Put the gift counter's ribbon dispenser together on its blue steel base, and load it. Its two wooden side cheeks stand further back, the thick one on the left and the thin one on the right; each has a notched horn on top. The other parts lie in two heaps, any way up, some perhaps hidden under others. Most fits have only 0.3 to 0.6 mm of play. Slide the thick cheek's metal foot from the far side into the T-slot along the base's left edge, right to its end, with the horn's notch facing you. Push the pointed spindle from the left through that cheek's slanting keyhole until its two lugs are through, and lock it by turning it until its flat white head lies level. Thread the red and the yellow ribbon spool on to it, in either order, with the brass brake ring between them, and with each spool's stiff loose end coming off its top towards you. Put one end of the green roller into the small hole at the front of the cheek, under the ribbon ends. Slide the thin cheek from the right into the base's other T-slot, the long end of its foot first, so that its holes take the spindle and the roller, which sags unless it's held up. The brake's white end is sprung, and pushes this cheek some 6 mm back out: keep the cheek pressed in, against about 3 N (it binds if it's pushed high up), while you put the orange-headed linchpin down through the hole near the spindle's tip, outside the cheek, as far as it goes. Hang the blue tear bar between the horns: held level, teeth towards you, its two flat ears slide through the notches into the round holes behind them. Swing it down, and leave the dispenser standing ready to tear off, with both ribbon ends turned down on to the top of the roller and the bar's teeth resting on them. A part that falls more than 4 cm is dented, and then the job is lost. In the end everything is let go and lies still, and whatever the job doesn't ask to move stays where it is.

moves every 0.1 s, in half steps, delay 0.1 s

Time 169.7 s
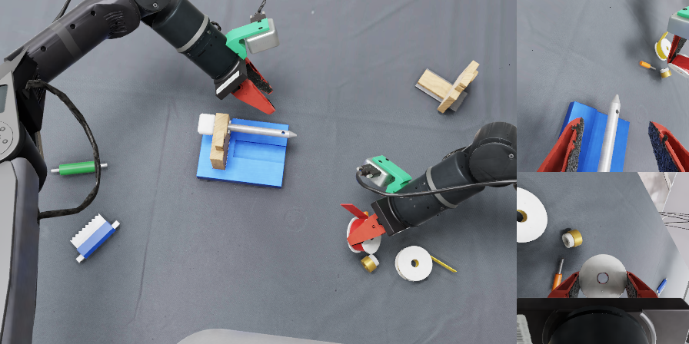C576 R539713276439573468434431469054 L506701326568562461507442419046

R482498531516490516490
R487498520510494511490
R487500520510496511490
R483500526516492516490
R482502529516494516490
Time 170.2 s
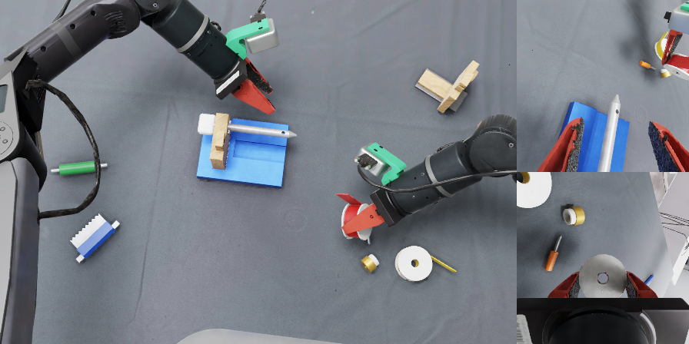C576 R537713282433569472445429456054 L506701326568562461507442419046

R481502527516494514490
R483504526518492514490
R481504527518494516490
R486504516510496511490
R486504516509496509490
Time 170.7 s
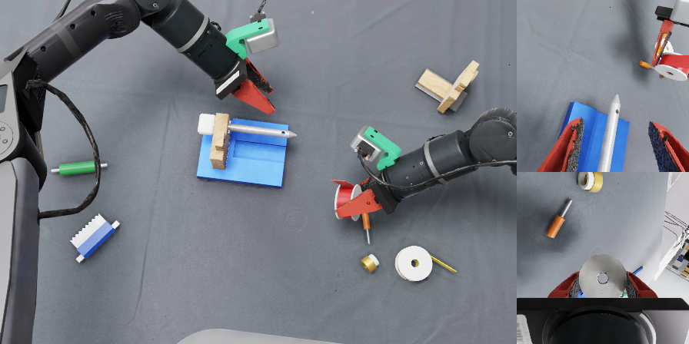C576 R534712289426564478457431442054 L506701326568562461507442419046

R483504522516494512490
R481504527518494514490
R486506516511498509490
R486506518511498509490
R485504522517496510490
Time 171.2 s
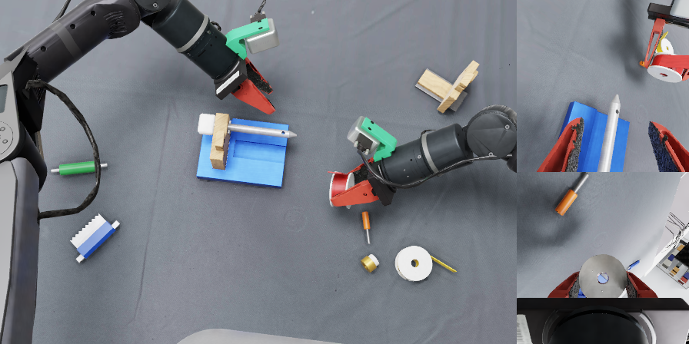C576 R531713294422560482466435432054 L506701326568562461507442419046

R482506529520496511490
R484504516513496508490
R486506516511498507490
R483504522517496510490
R482506529522496511490
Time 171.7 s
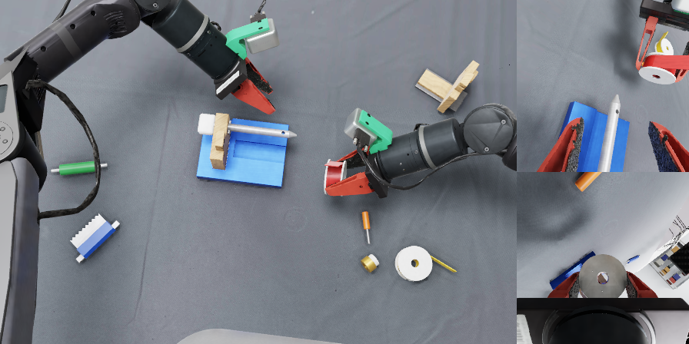C576 R529713299418556488474444421054 L506701326568562461507442419046

R486506516513498506490
R486506516511498505490
R485504520517498506490
R483504522517498508490
R484504516515496508490
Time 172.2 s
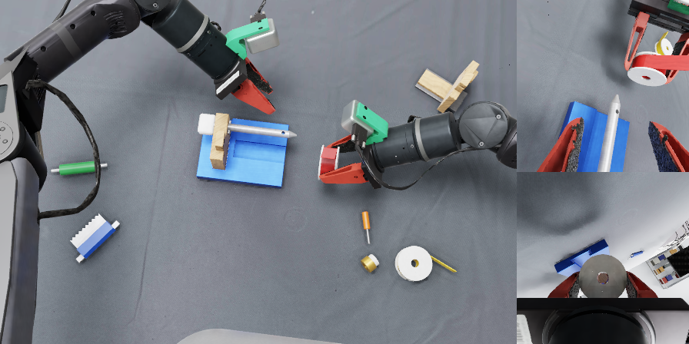C576 R527713305415552494479456413054 L506701326568562461507442419046

R486506518513498506490
R486506516513500504490
R488506514512500502490
R489504512510498503490
R490504513510498503490
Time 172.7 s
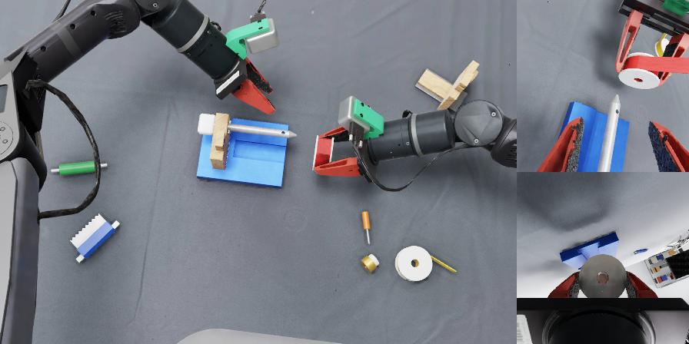C576 R525714309413549498482466408054 L506701326568562461507442419046

R489504512508500503490
R489504508506500503490
R491504507506498503490
R491504507506500503490
R491504507506500501490
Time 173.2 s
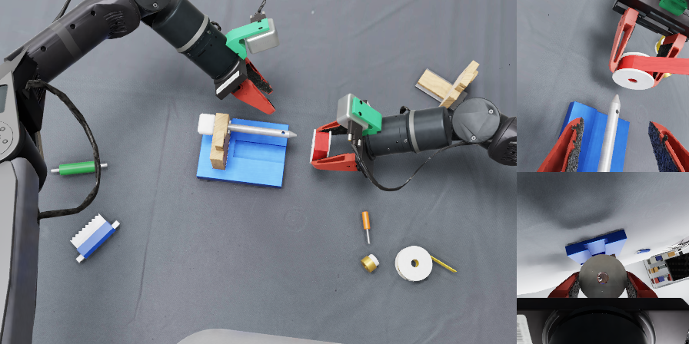C576 R524714312412547501484473405054 L506701326568562461507442419046

R491504505504500501490
R491504505504498501490
R491504505504500501490
R492504503504500501490
R492504503504498501490
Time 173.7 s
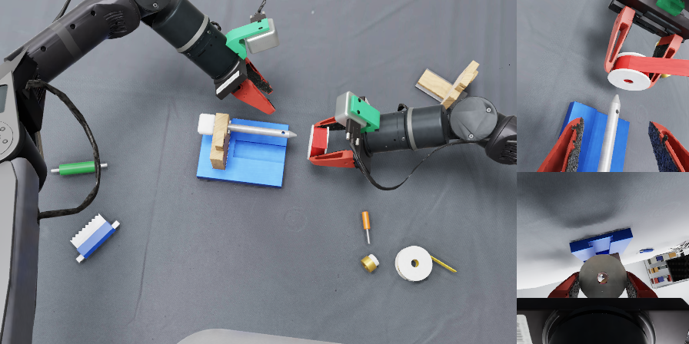C576 R523714313412547503484476404054 L506701326568562461507442419046

R492504503504500501490
R492504503504500501490
R492504503
R492504503504500501490
R493504505
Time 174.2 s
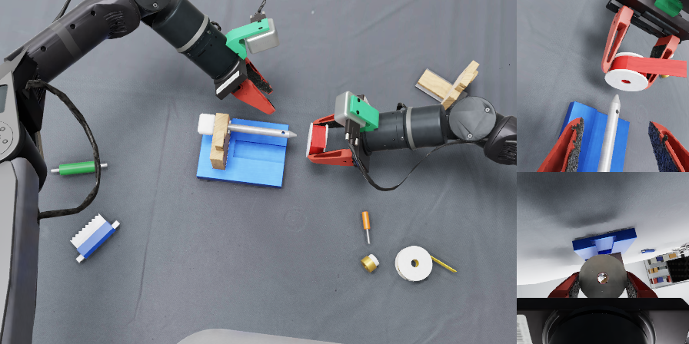C576 R522714315411546504485480403054 L506701326568562461507442419046

R492504503504500501490
R492504503
R492504503504498501490
R492504503
R494502499
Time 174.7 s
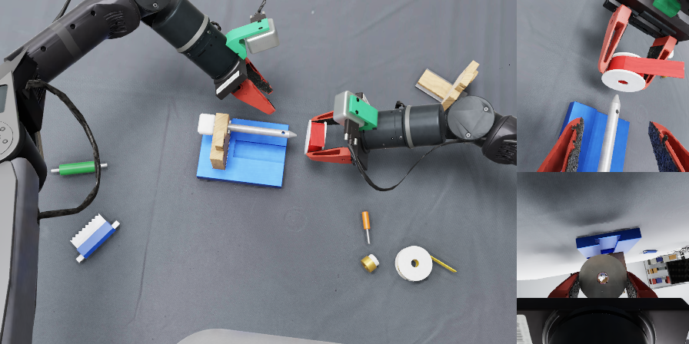C576 R522714316411545506485484402054 L506701326568562461507442419046

R494502499
R496504499
R496504499
R496502499
hold
hold
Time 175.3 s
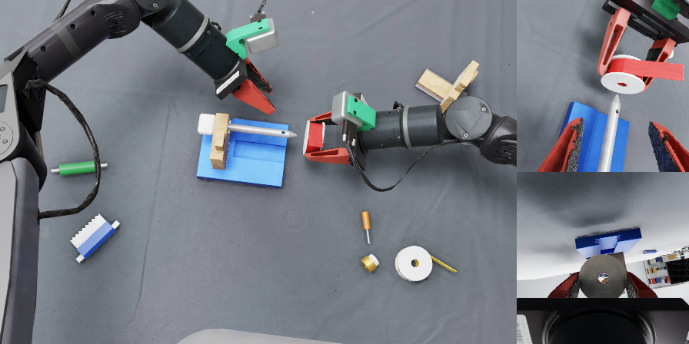C576 R521714316411545505486483402054 L506701326568562461507442419046

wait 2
R496502501
R492502501
R490502501
R490502503
R492502503
R492502501
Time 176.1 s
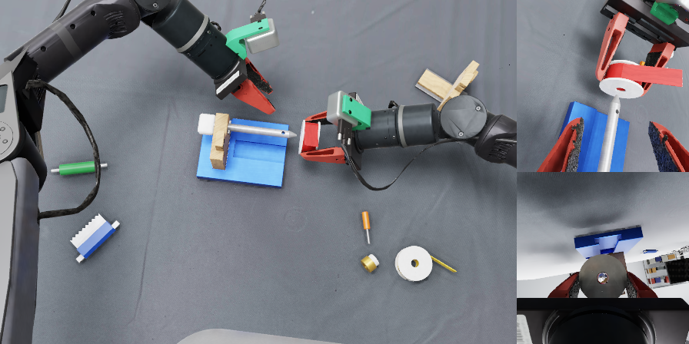C576 R519715316411544505486483402054 L506701326568562461507442419046

R492502501
R494502501
R494502503
R496502503
R494502501
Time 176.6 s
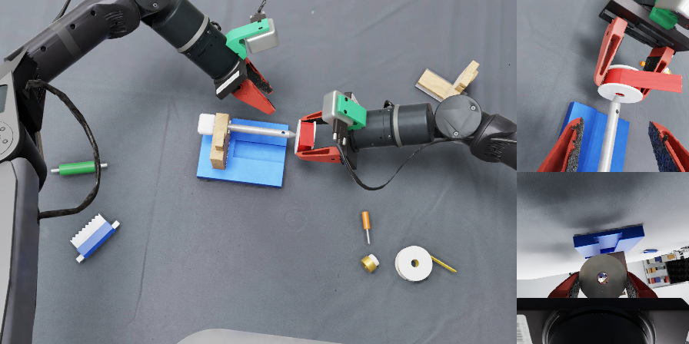C576 R518715316410544505486484402054 L506701326568562461507442419046

R496502501
R496502501
R496500503
R496500503
R494500503
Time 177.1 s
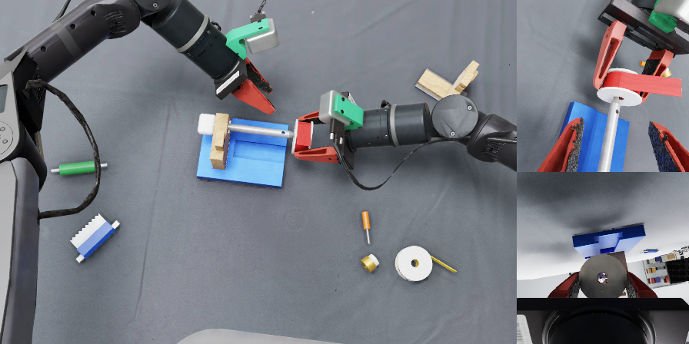C576 R517715316410544505486483402054 L506701326568562461507442419046

R494500503
R494500503
R496500503
hold
hold
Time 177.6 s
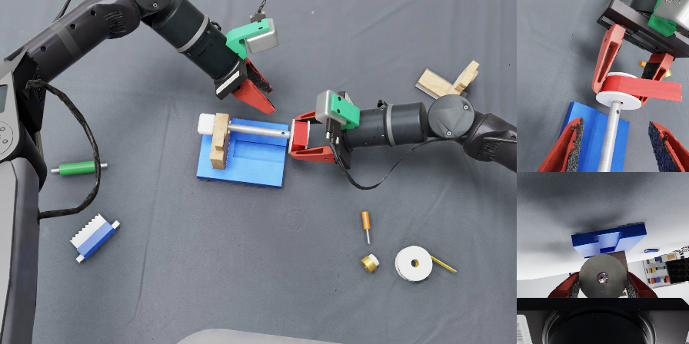C576 R516715316411544505486483402054 L506701326568562461507442419046

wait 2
R492500501
R484500504
R480498503
R482498502
R486498502
R488500502
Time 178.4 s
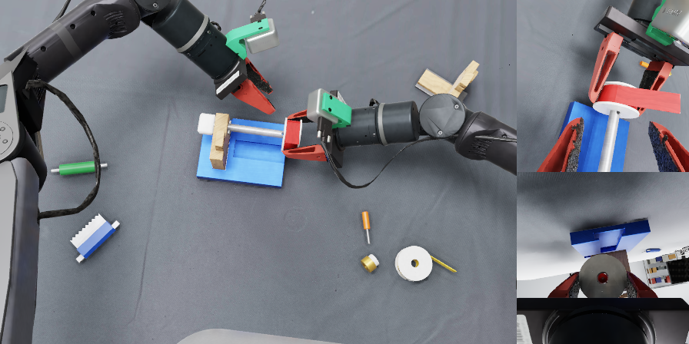C576 R513715317411544505486483402054 L506701326568562461507442419046

R488500502
R488500502
R490500501
R490500501
R492500501
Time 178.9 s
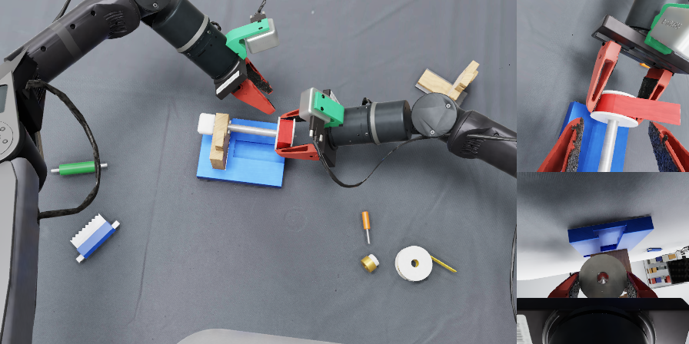C576 R510715317411544505486483402054 L506701326568562461507442419046

R494500501
R494500501
R494502501
R494502501
R494500501
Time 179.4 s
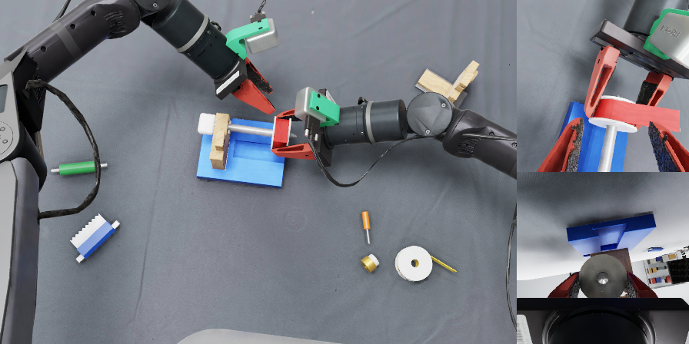C576 R508715318411544505486483402054 L506701326568562461507442419046

R494500501
R494500501500502500490
R494500501
R496500501
R494500499
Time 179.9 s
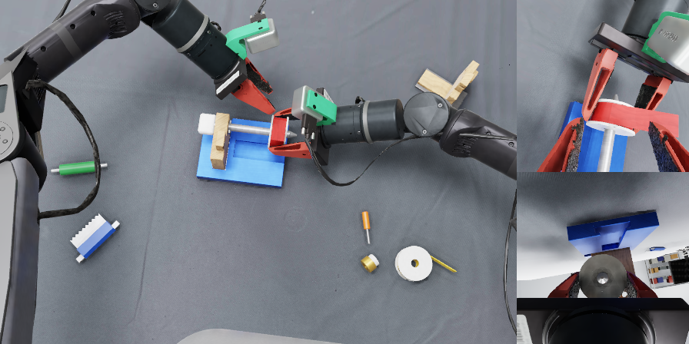C576 R508715318411545506485483403054 L506701326568562461507442419046

R494500501
R492500501
R490500499
R494500499
hold
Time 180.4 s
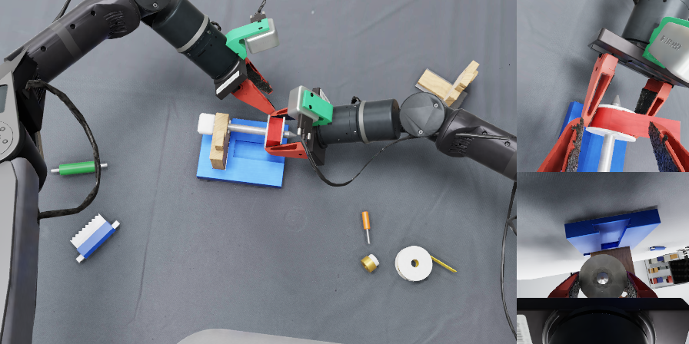C576 R506715318411544506485484402054 L506701326568562461507442419046

hold
hold
R500502500500500500519 L491502507500498502500
R500502500500500500519 L480504513
R500500500500500500516 L474506518503498504500
L472506518505498505500
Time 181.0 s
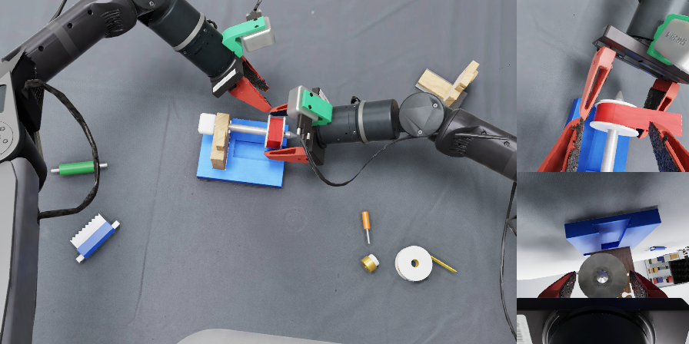C576 R506715318411544506485484402070 L504702328568563462508442419046

L472504518505498505500
L472504518504498503500
L476502515
L485500508
L493498505
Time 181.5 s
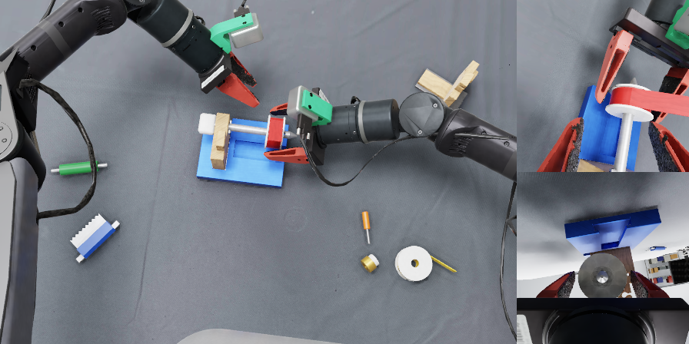C576 R506715318411544506485484402072 L500703330566566464510445417046

R512496498 L496498503
R522490499 L496496503
R530486500 L496496503
R537484503 L495498505
R537482503 L496498503
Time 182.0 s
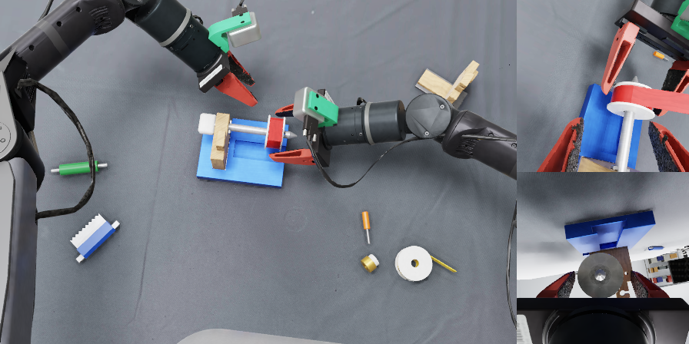C576 R509714317411544506485483403072 L500703330566566464510445417046

R527486504
R526490497502498498500
R524492487503494496500
R530492484503492496500
R533494488503492496500
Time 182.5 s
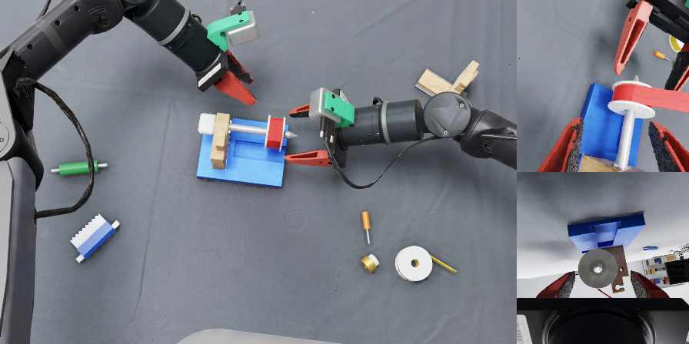C576 R514712316411545504487484402072 L499703331566566465510445417046

R529494490503494496500
R524496487505492493500
R524498481505490493500
R523500477505488493500
R523502477505488493500
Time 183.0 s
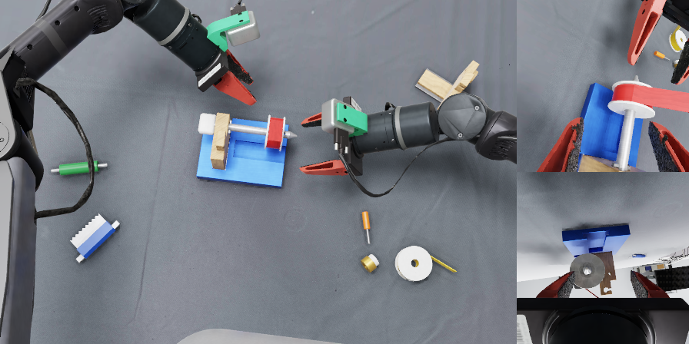C576 R519712311413549499494487401072 L499703331566566465510445417046

R523502479505488493500
R517500488503494496500
R518498487503494494500
R520500481505490493500
R523500477505488493500
